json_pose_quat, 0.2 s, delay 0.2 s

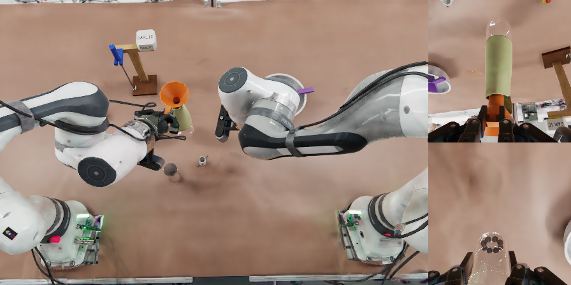R 218 -139 187, -10 -31 -94, 98 -21 -4, 46. L 283 149 290, 67 -25 -70, 34 94 -1, 16. Camera -82 9 1055, 33 0 -94, -1 -100 -1
{"right": {"position": [0.218, -0.139, 0.187], "rotation": [0.091, 0.764, 0.624, -0.140], "gripper": 0.046}, "left": {"position": [0.283, 0.149, 0.290], "rotation": [0.380, 0.157, 0.909, -0.070], "gripper": 0.016}}

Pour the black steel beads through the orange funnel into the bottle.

{"right": {"position": [0.235, -0.082, 0.284], "rotation": [-0.022, 0.695, 0.717, -0.053], "gripper": 0.007}, "left": {"gripper": 0.000}}
